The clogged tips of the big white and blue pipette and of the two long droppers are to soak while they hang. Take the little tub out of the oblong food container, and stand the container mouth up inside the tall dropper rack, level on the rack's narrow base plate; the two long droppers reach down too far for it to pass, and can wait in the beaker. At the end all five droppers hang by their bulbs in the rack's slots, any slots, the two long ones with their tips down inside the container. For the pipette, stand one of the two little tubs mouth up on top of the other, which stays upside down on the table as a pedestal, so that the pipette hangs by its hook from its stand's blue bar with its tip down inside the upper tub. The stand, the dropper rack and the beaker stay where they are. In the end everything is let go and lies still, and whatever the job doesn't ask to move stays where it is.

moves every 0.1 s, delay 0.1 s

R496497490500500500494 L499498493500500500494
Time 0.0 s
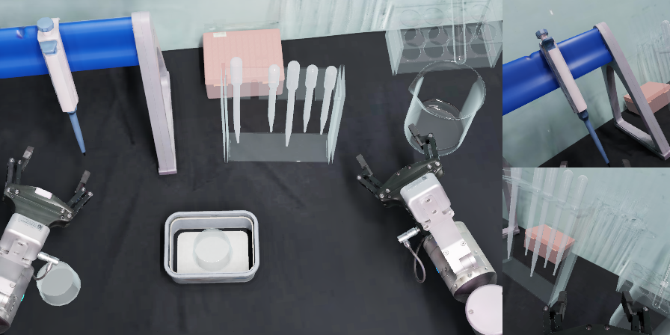C563 R546743380461511592585467540070e599717245 L439742371525510596589536473069e406714232

R491494481500500500494 L498495487500500500494
R481493467498501500490 L496494477499500500494
R474492458496502501493 L495493470498500499500
R461496456491503502495 L495497462495500498500
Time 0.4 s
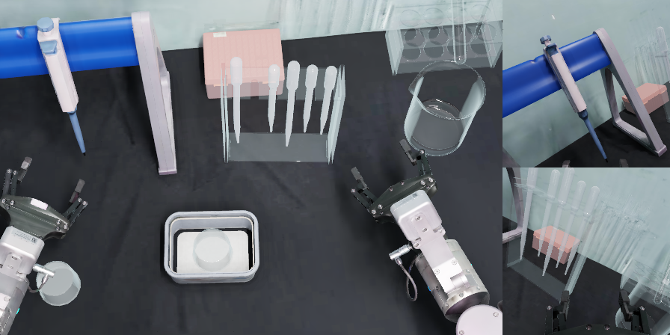C563 R541740369463513592586468539060e599718239 L438739363525510596590534473063e402711226

R455501459487505503500 L494501457493499497500
R445505466483507505500 L494508455489499496500
R442509474481509505500 L495514455486499495500
R439510481479509506500 L496518460485499494500
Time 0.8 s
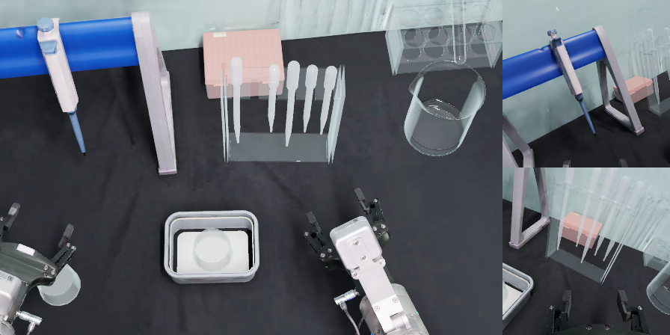C563 R523745354474535590591478535059e589723234 L436742347525522594592524470062e396704214

R438510485478510507500 L496522465485499494500
R443508488480510506500 L497522472486499494500
R446509489482509506500 L497520476486499495500
R456509491485507505500 L498517481488500496500
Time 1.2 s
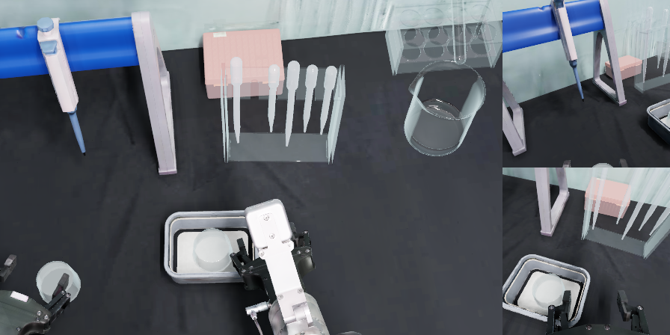C563 R502750348484559579597493525059e563729236 L435750335526539589595508469062e393698207

R462508492486506504500e455495513 L499513485491500496500
R475506495490505502500e473495514 L499510489494500497500
R480502498494503501500 L499508491495500498500
R490502499497501501500 L499504495497500499500
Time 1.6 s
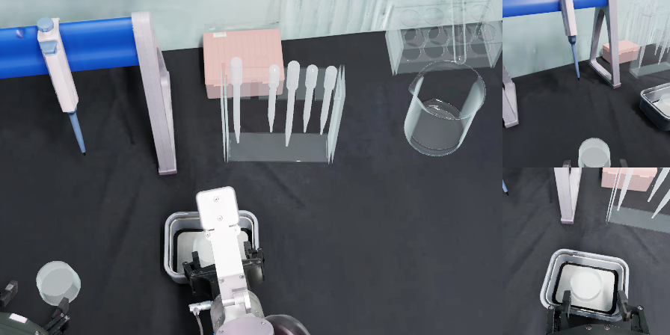C563 R491753345487570570598499519059e548728239 L435755330528546584595500469062e392696206

R496500500 L500501498
hold
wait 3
R499506506 L503507507
R498512512 L506514515
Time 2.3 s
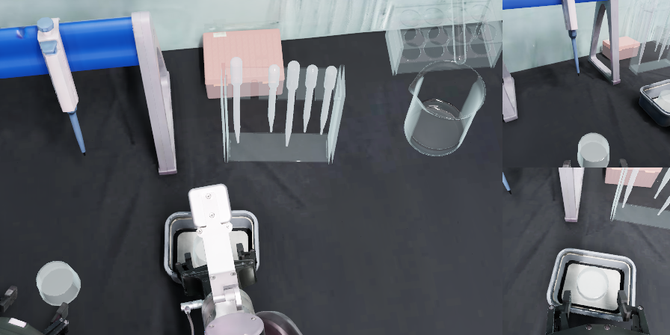C563 R490753345486570570598501519059e546728240 L435756330528547584595500468062e392697207

R499516515 L507518521
R499516516e513498523 L508516524
R499514513e516498524 L507512521
R502510512 L506508518
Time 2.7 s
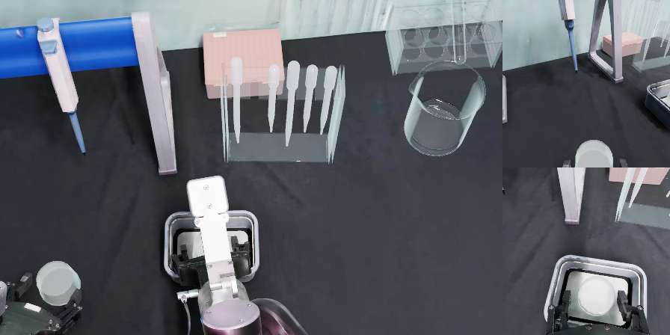C563 R489760351486571569598501519059e548727246 L438763338528547584595500468062e396703212

R500505506500500499494 L503504510500499500494
R500502502500501500494 L501501504500499500494
R499500500500501500488 L500501501500500500488
R500501500500500500488e503500503 L500501501500500500488
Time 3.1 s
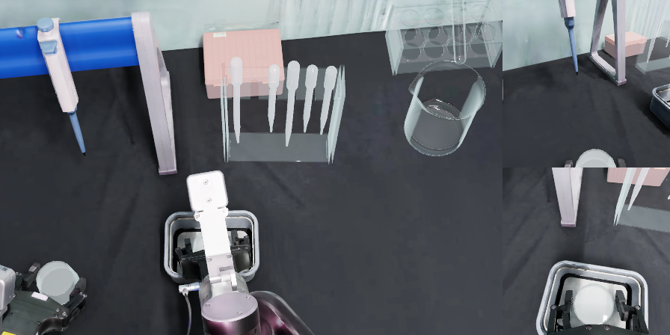C563 R489760352487570570598500518052e550727249 L439764340528547584595500469055e398706214

R500501499500500500488e504500503 L500501501500500500488
R501501500500500499488 L500500501500500500488
R500501500500500499494 L500500500500500500494
R500501500500500500494 L500500500500500500494
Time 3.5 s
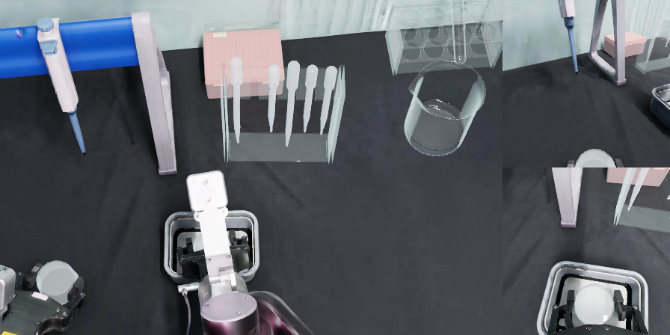C563 R489760353487570570598500518050e551727249 L439764340528547584595500469051e397706214

R500491499504497501494 L500495500500500500494
R500481499508495501504 L500489501500500500504
R501474500512492502500 L500491501
R499472499514490503500e543499506 L500497500
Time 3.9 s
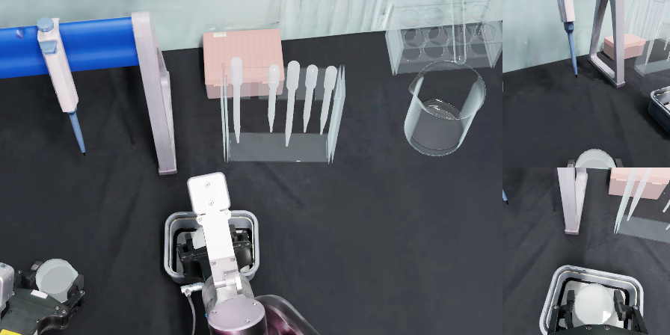C563 R488754353480563575597501525050e558727250 L439761341528547584595500469051e397705214

R502478499512491502500e542497507 L499501500
R501482500510492501500 L499500500
R500490500506496501500
R501497500
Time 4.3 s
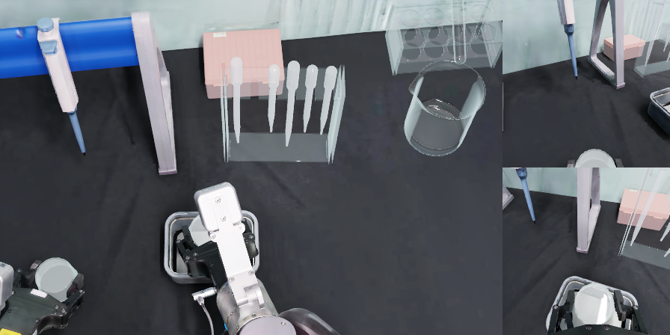C563 R488747353470551581594500534050e569726251 L439761341528547584595500469051e397705214

hold
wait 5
R497494497503498503500 L503500511
R495487495506496506500 L506500521
R495482493508494508500 L511499538
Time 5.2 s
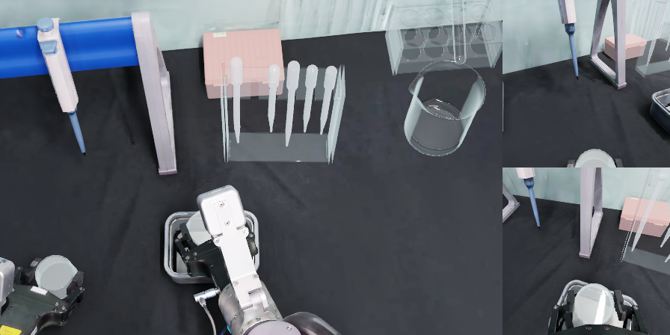C563 R487743352465546582593503537050e572726250 L439761344528547584595500469051e399707219

R494479491510493510500 L514499549
R494478490511493511500 L516497558
R494479490511493511500 L517497560
R494479490511493511500 L517497556
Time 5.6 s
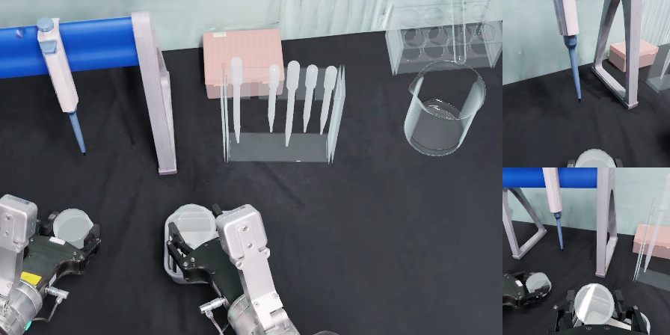C563 R484733349451526583587512548050e580725247 L444762364527548584595500469051e406713234

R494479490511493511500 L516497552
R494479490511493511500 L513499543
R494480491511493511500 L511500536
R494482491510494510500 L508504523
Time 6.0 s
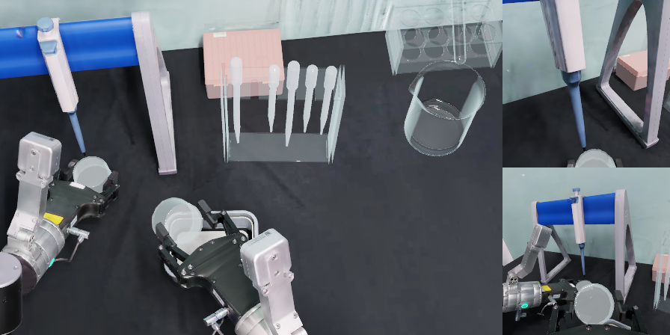C563 R481722344439502580578518559050e585724245 L448762381527547584595500469051e413714249

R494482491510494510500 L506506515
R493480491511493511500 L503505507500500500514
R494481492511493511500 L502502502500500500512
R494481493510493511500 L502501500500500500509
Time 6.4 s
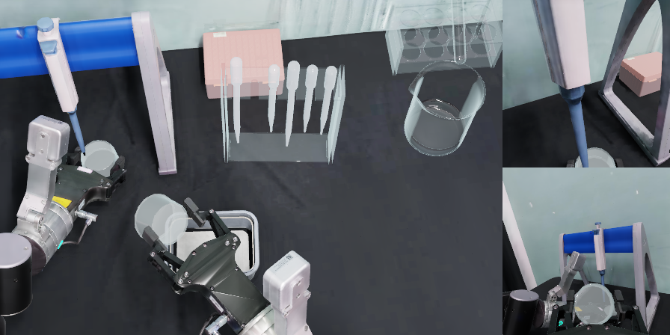C563 R478713340433479572569520570050e585724245 L449764385527547584595500469061e416714254

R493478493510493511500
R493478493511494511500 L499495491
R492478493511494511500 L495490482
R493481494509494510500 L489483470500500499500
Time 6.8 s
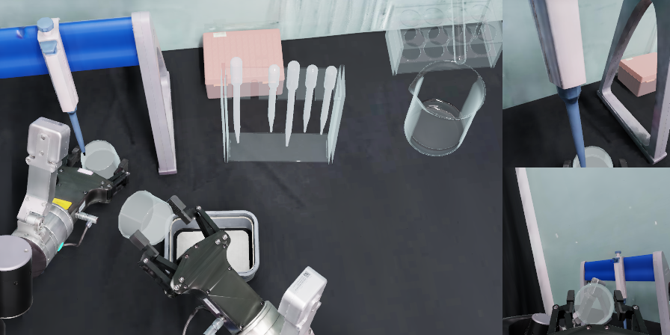C563 R476703336432457560558519579050e582725247 L448761382527547584595499469062e414714250

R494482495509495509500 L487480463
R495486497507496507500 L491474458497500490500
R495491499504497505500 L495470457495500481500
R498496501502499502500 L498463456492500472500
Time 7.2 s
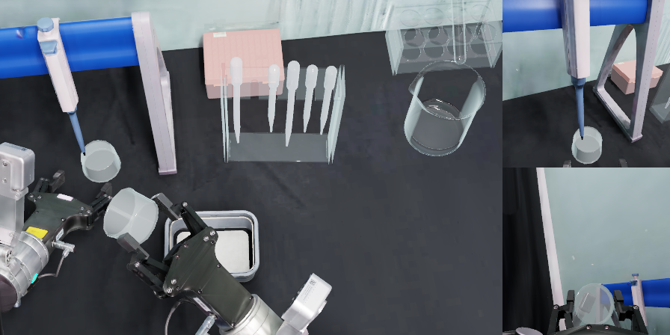C563 R474697334434444550550517585050e578725249 L445751366534545583594484470062e406713236

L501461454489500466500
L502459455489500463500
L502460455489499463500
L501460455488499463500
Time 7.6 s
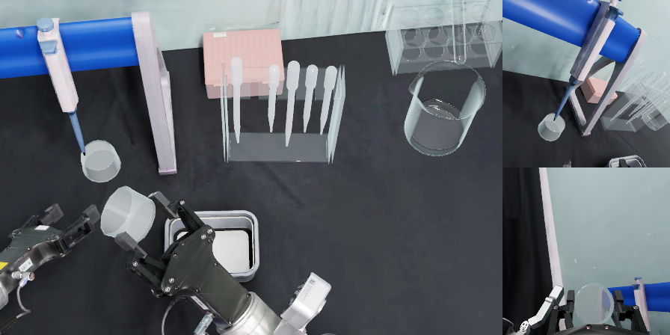C563 R474697334434444550550517585050e577725250 L448734348556532577571434476062e404712220

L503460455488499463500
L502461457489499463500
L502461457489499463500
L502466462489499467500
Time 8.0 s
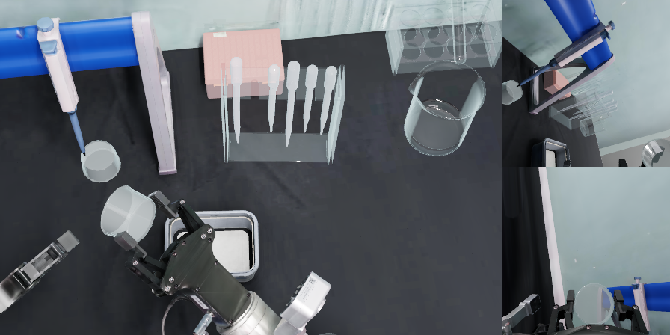C563 R473697334434444550550517585050e577725250 L450716331567508574524404488062e409712205

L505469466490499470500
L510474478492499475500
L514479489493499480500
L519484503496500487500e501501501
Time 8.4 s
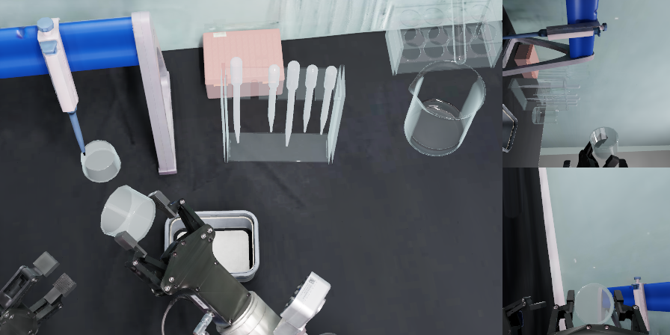C563 R473697334434444550550517585050e577725250 L454704321566491574487401499062e413711196

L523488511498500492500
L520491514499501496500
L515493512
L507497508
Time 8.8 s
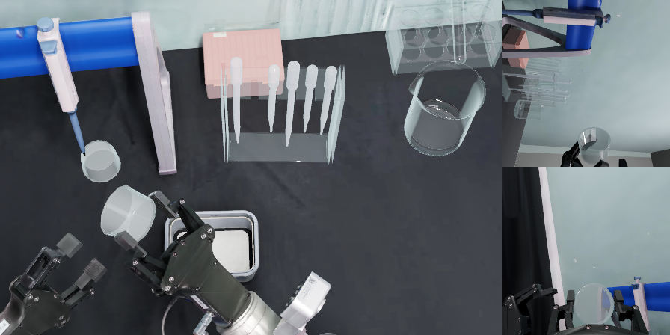C563 R473697334434444550550517585050e577725250 L461701326566488574480402501062e413713198

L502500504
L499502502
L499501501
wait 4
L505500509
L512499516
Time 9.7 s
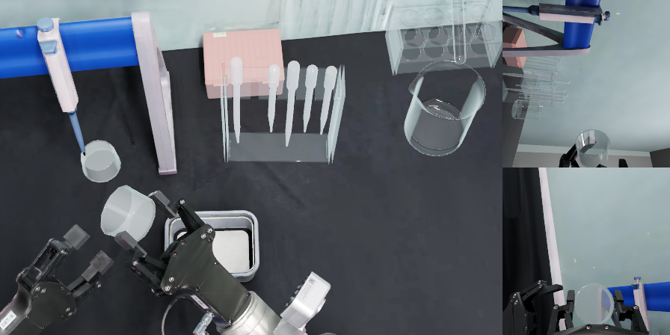C563 R473697334434444550550517585050e577725250 L462701328566488574480402502062e413714201

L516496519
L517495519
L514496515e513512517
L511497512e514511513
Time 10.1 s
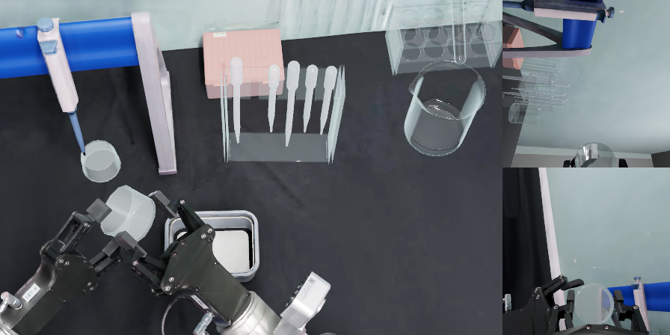C563 R473697334434444550550517585050e577725250 L468700335566488574480402502062e415718208

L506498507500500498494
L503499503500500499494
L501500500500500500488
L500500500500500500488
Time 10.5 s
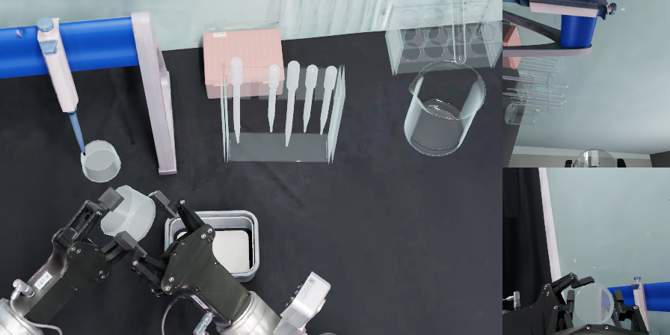C563 R473697334434444550550517585050e577725250 L469699336566487574479402502055e418720210

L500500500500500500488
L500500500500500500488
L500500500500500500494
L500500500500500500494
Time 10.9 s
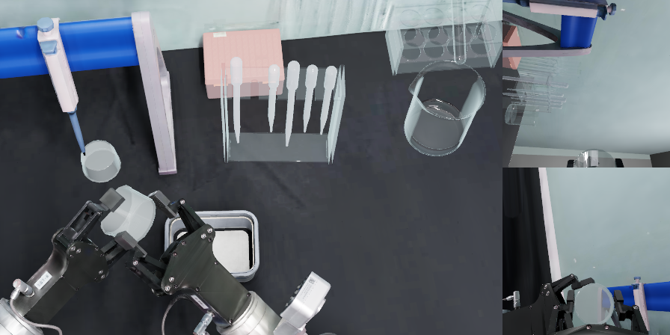C563 R473697334434444550550517585050e577725250 L469699336566487574479402502052e418720210

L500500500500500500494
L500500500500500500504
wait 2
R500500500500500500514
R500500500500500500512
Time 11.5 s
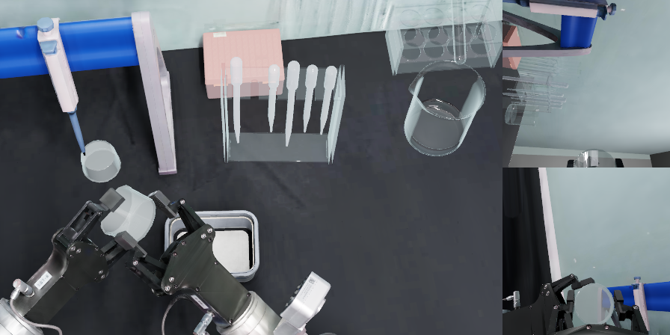C563 R473697334434444550550517585052e577725250 L469699336566487574479402502052e418720210

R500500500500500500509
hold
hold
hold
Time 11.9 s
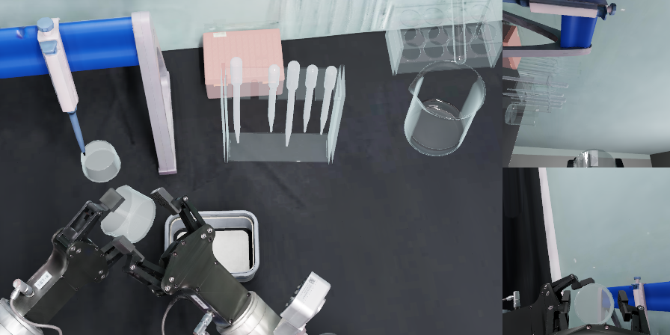C563 R473697334434444550550517585061e578725249 L469699336566487574479402502052e418720210

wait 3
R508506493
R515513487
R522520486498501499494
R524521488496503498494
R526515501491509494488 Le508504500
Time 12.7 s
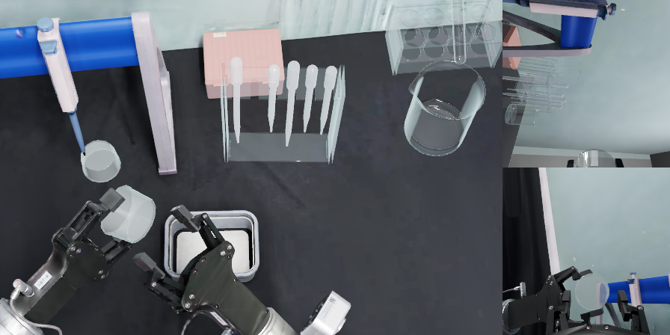C563 R481702330435445553552518583057e584725245 L469699336566487574479402502052e418720210

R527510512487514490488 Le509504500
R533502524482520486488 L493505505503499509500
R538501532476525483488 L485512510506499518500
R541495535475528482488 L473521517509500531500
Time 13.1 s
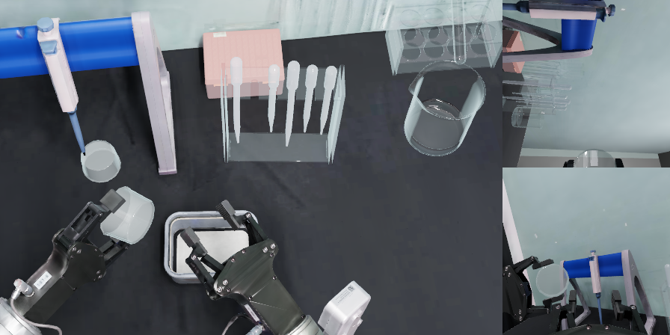C563 R494707341446478581578523558041e588724240 L467702338566493574492400498052e417719212

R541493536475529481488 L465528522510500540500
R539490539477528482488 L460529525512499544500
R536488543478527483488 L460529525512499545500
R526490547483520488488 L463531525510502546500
